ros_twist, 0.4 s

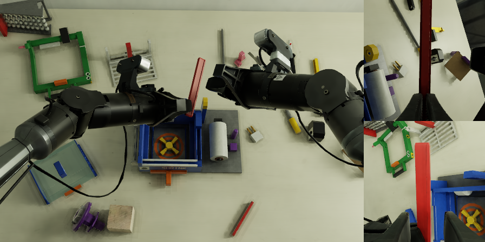R 350 -88 250, 41 64 -65, -1 -71 -71, 29. L 328 -23 212, 32 -81 -50, -30 -58 76, 5. Camera 3 2 849, 42 -3 -91, 0 -100 4

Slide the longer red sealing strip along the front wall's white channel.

right_twist: {linear: {x: -0.120, y: 0.040, z: 0.017}, angular: {x: -0.24, y: -0.12, z: 0.27}}
right_gripper: {position: 0.029}
left_twist: {linear: {x: 0.000, y: 0.000, z: 0.000}, angular: {x: 0.00, y: 0.00, z: 0.00}}
left_gripper: {position: 0.000}
